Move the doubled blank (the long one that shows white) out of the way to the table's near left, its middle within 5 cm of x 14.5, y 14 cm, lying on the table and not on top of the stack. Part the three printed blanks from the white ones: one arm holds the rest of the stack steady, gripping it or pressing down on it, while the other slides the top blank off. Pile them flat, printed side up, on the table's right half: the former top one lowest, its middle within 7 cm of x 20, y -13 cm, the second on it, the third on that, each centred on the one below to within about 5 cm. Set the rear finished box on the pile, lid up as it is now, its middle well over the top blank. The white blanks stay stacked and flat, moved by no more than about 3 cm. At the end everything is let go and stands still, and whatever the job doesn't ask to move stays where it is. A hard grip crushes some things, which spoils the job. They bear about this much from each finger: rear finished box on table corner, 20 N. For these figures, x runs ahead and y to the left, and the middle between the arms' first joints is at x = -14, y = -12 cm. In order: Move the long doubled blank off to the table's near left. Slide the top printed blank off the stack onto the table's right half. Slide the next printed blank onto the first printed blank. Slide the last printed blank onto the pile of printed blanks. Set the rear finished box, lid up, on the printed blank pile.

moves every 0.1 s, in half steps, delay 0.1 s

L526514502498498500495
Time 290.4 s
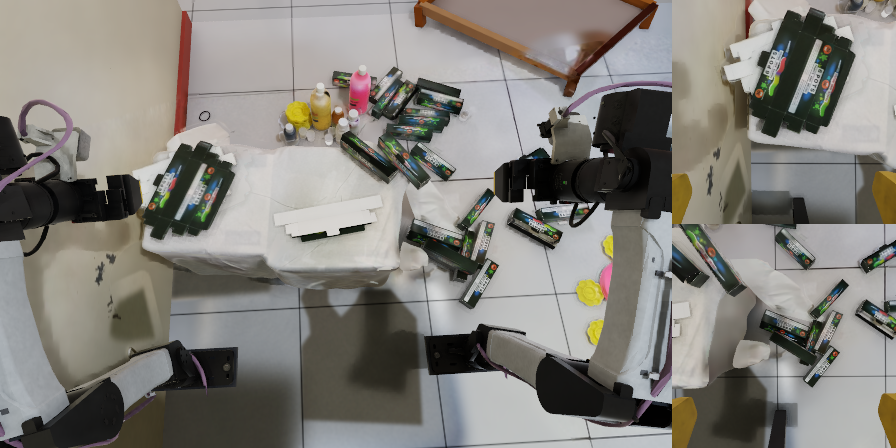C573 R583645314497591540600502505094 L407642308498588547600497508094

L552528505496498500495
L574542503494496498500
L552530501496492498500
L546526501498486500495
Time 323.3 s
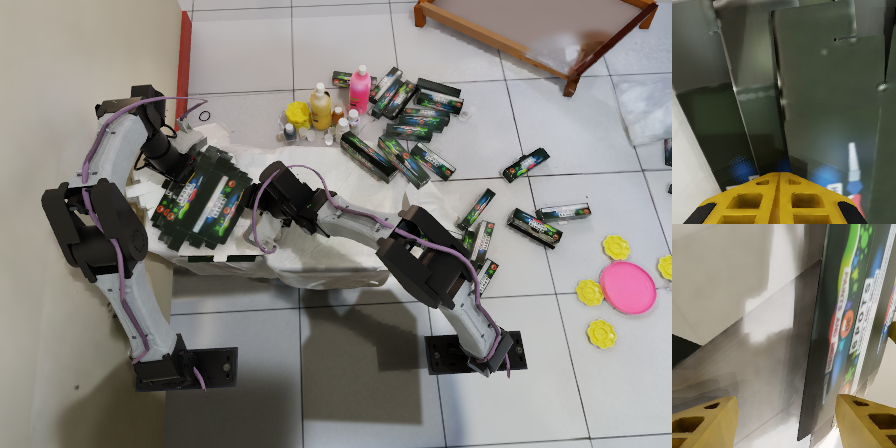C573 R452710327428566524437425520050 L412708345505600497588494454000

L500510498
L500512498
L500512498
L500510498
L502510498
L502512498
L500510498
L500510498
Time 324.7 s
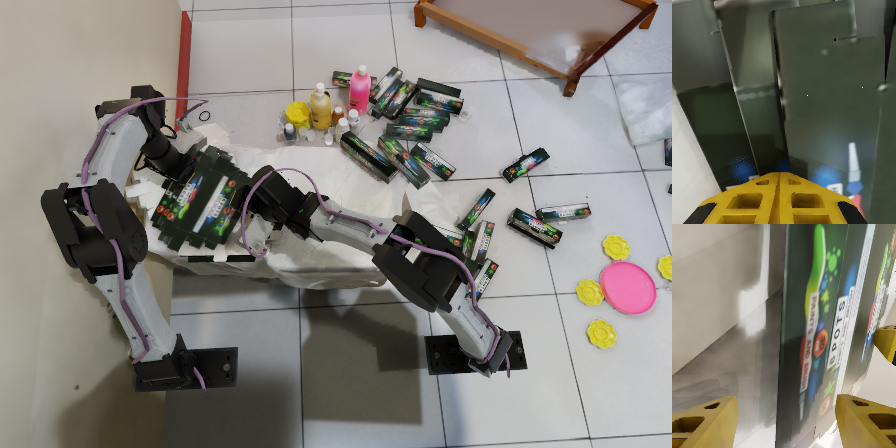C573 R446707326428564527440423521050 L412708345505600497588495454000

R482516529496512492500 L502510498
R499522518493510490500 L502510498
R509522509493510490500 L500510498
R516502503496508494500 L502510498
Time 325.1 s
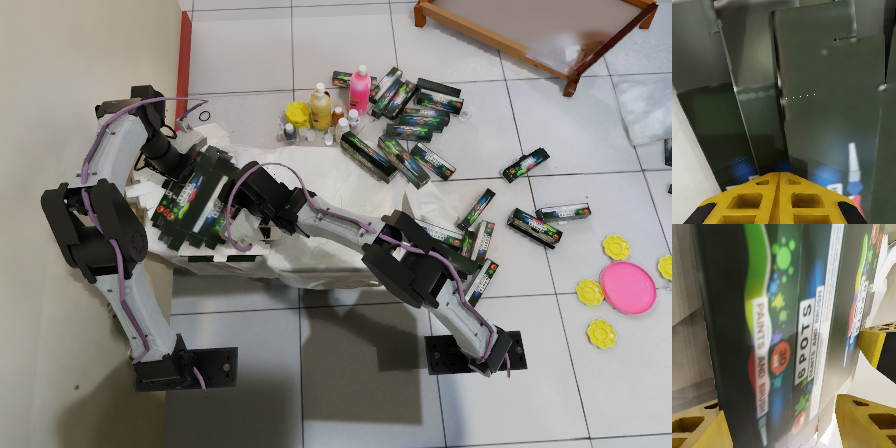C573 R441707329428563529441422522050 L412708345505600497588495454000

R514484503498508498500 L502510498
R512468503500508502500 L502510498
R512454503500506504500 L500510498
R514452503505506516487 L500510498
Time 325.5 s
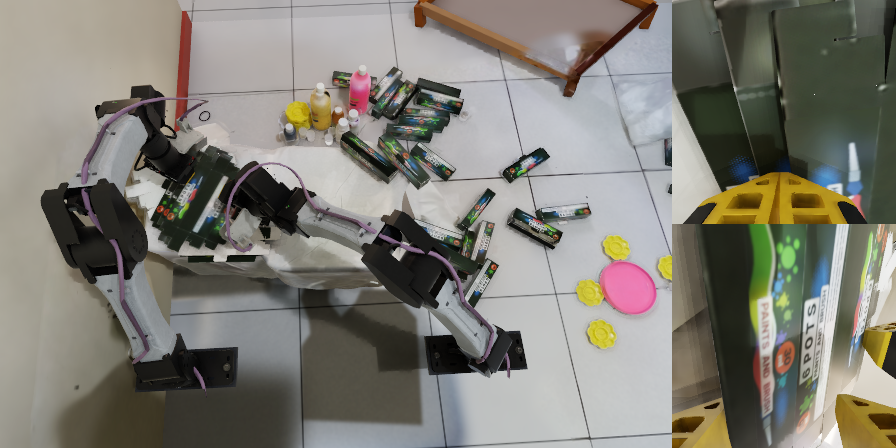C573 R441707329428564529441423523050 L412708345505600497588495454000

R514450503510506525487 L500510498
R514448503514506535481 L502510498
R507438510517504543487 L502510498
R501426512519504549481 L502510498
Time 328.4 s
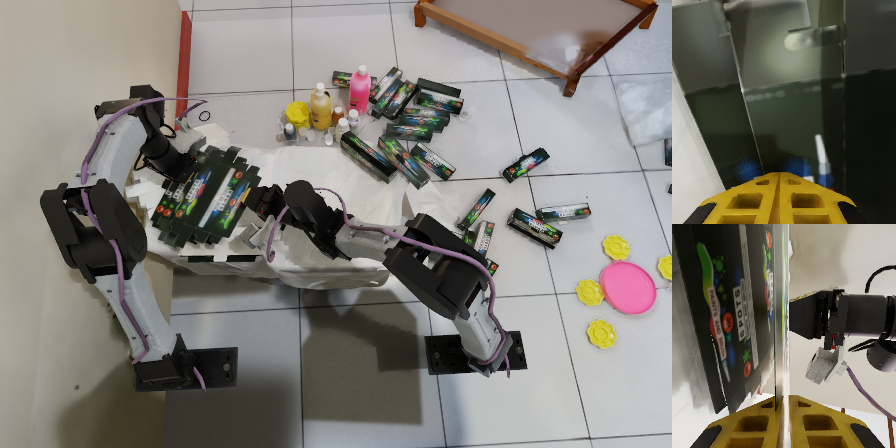C573 R450691326411526537476403510002 L411708345504600498589496454000

R500508500 L504510496
R500504500 L504510496
L504510496
L502510496
L502510496
L504510496
R498504500 L504510496
R498504500 L504510496
R498504500 L502510496
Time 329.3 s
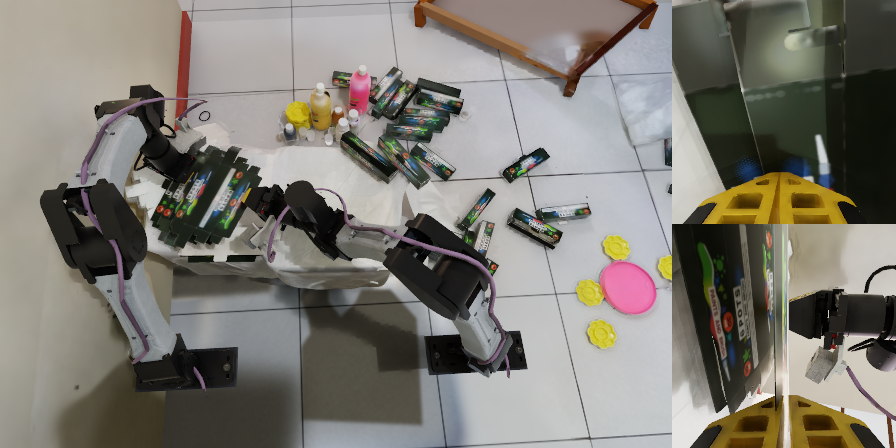C573 R450692326411526537476403510002 L411708345504600498589496454000

R527506488498518498499 L502510496
R555506479498534498499 L502510496
R578504473498548500499 L504502496
R576478471502554506499 L504492496
R577466479505558510499 L504482496
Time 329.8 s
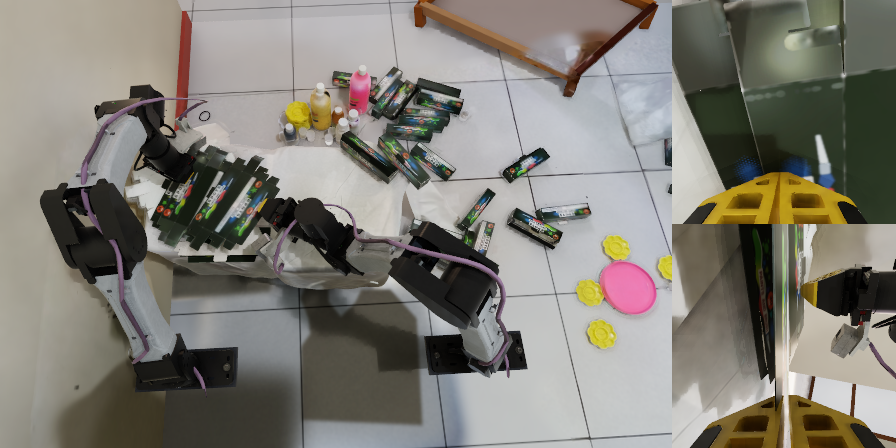C573 R460697321419531549473405515002 L411708345504600498589496454000

R583470487505562510499 L502474496
R588476490505564510499 L502466496
R591480488503566510499 L502458496
R593488486503566510499 L494460500
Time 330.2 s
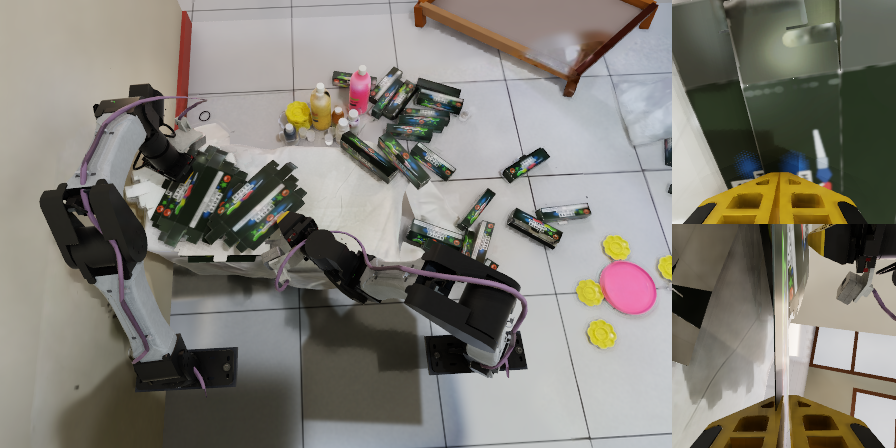C573 R472696316434530569477405520002 L411707345504600498589495454000

R595494484503566510499 L486466503
R570492494503550510499 L490472503
R574500493503550508499 L484484501
R580508491502554506499 L482496497
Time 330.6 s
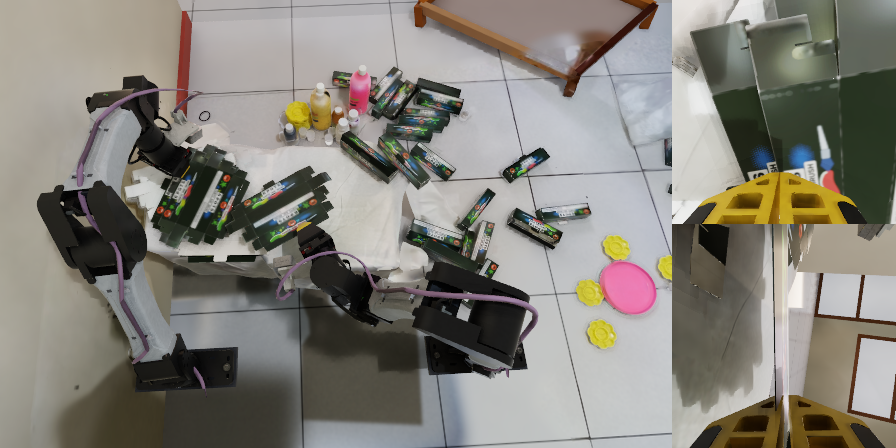C573 R483697312453529584484404524002 L411703347504600500589496454000

R567508488502544504499 L484498497
R571514483502546504499 L484498499
R573516483502546504499 L484494501
R571520481502544502499 L486492503
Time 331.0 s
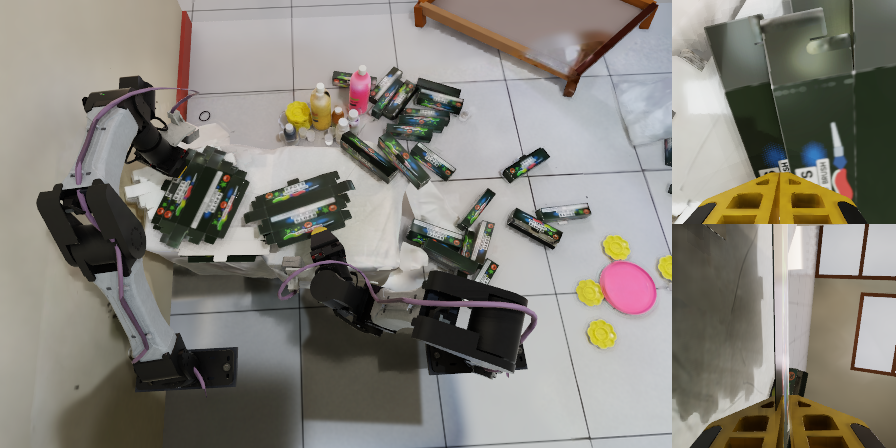C573 R492699310470527592491404525002 L409704347504600498589495455000

R567522482500540498499 L484492501
R561522486500536498499 L486494501
R555522486500532496499 L486494499
R547520487502526496499 L488494499
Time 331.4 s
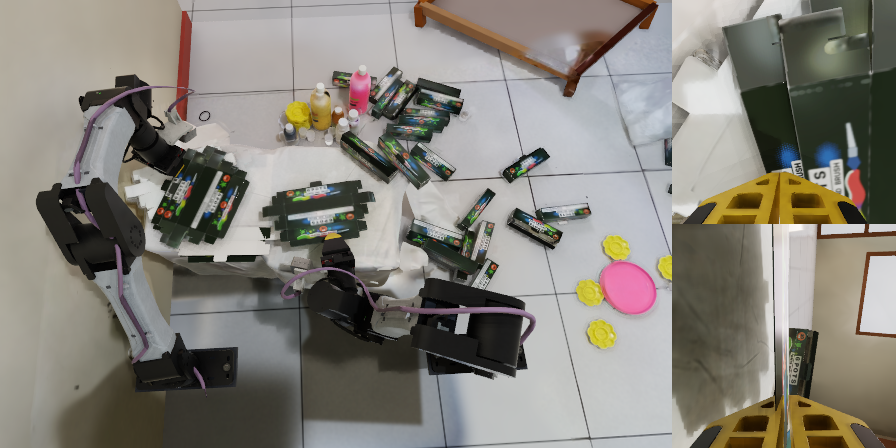C573 R500702308486527595497404526002 L407704348504600499589496455000

R541516487502522496499 L490492499
R531512490502518496499 L492492499
R526516492502512494499 L494492498
R518520495502508494499 L496492496
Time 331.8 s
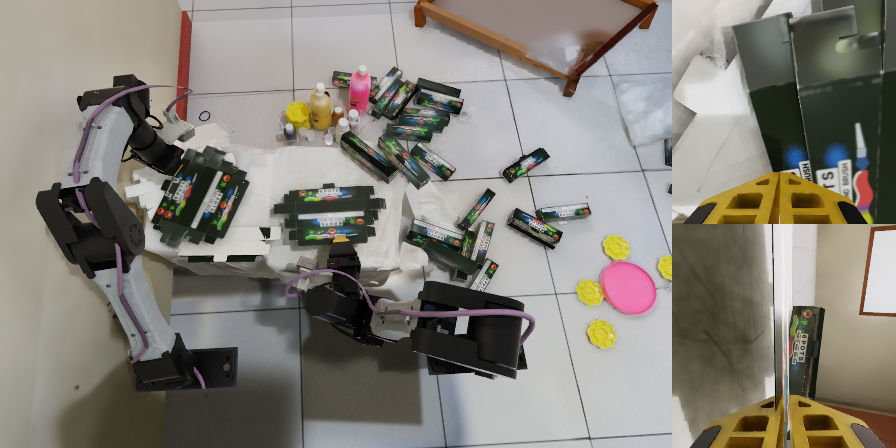C573 R504703306493527596500404527002 L406704348504600499589496455000

R514522495502506494499 L496492496
R514528495501506492499 L496492496
R512522495502506494499 L496492496
R512516495504506494499 L498496498
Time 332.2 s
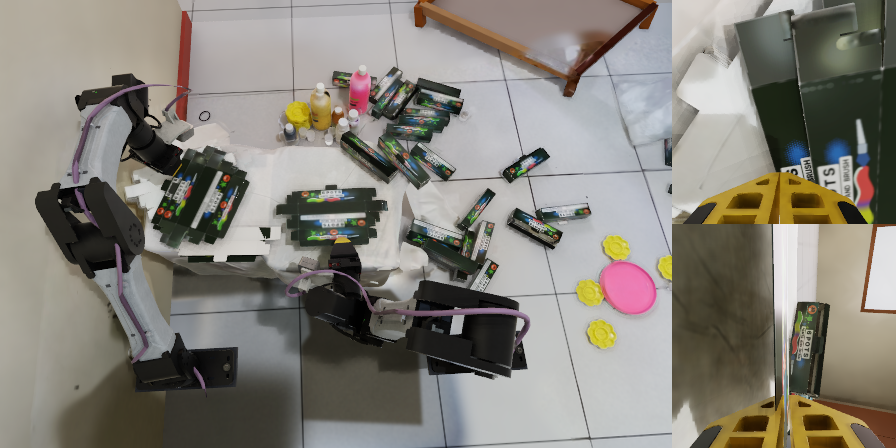C573 R505705306494527596499404527002 L405703348504600498589495454000

R510510495504504496499
R510508495504504496499
R510508495502504494499
R510510495501504492499
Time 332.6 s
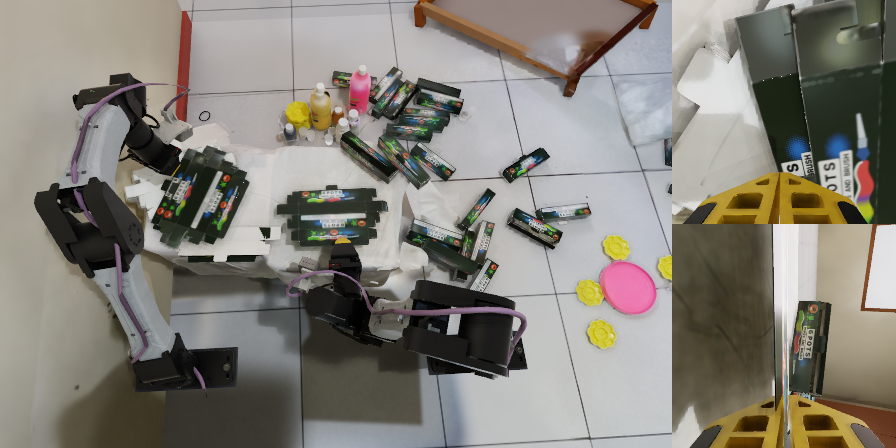C573 R505706306495527596500404527002 L405703348505600497589494454000

R510510495502504494499
R508508497502502494499
R506504498
R504502500
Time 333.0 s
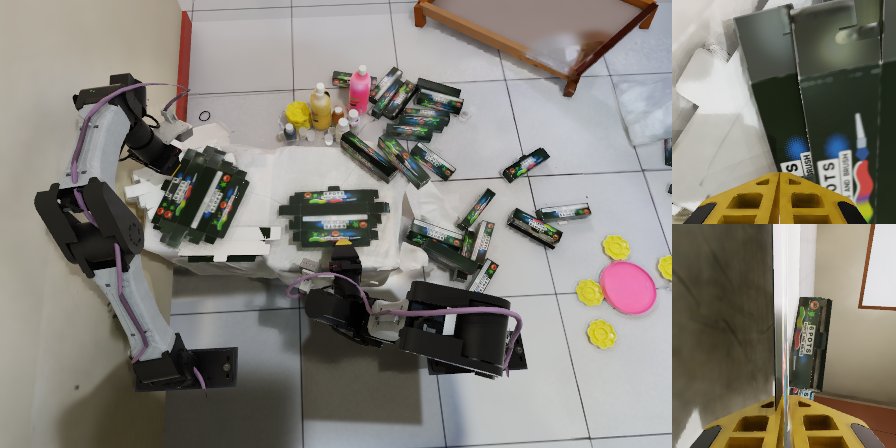C573 R506707306496526597499403526002 L405703348505600497589494454000

hold
hold
hold
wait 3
R498506502488500499514 L508508494
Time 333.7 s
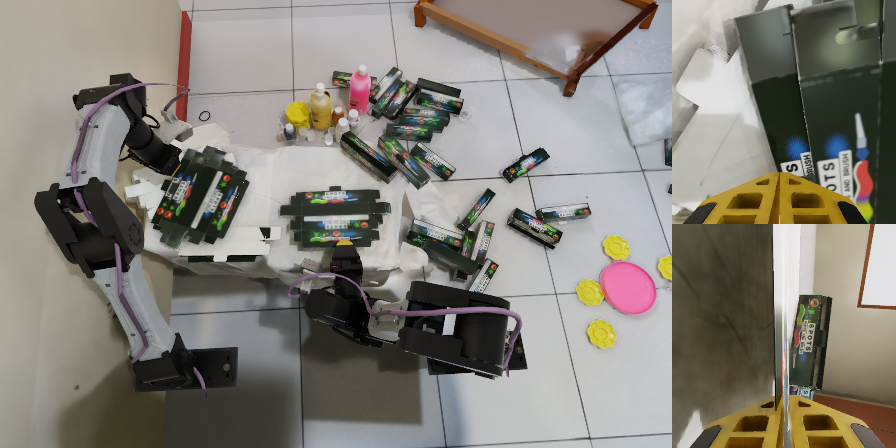C573 R506707306497526597498403526002 L405703348505600497589494454000

R498510506478500497509 L517516487
R495510508468500500515 L515520487
R489504511462500506507 L509510491
R491504513460500509515 L506494506508498501500
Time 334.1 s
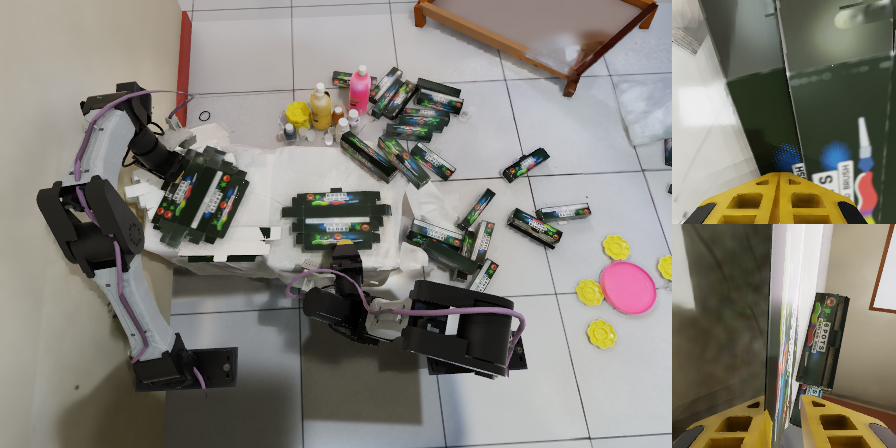C573 R507710306499534594493406534016 L406708346506600494589492454000

R493510510456500507510 L504494506508498501500
R495510488462498506510 L506496500
R496504466466498506506 L506498500
R495494450472500508508 L506502500
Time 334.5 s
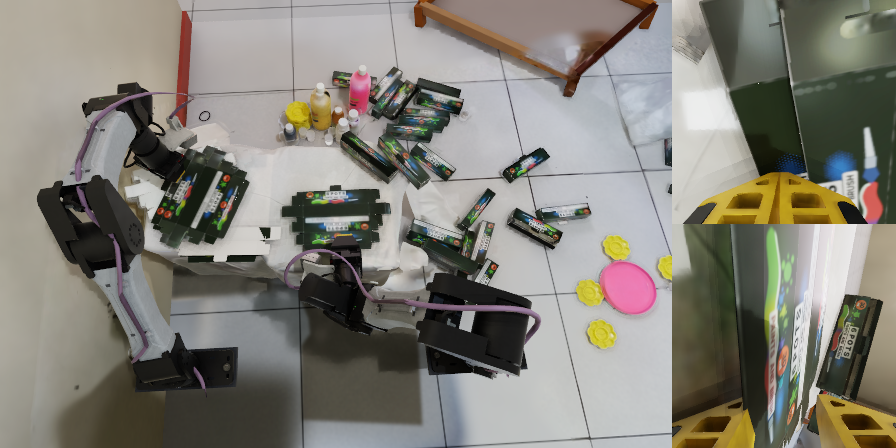C573 R507712307500549587494413549032 L406709346506600496589493454000

R494488442474500508505 L506506500
R491460454474500508509 L506508500
R494434470474502508506 L506512500
R478428493478492507505 L506512500
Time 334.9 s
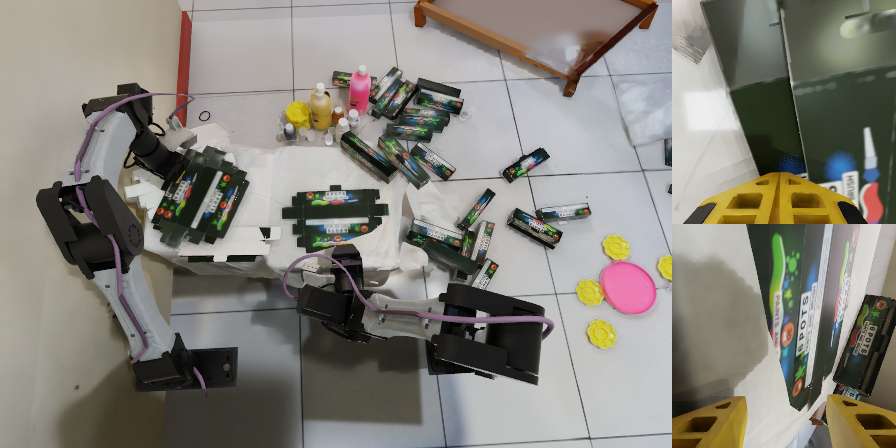C573 R507710300500557582493418557042 L406709346505600497589494454000

R462440504482480505500 L506512500
R447470517484464499500 L506512498
R432486528488452497500 L506512498
R410482538492444503500 L506512496
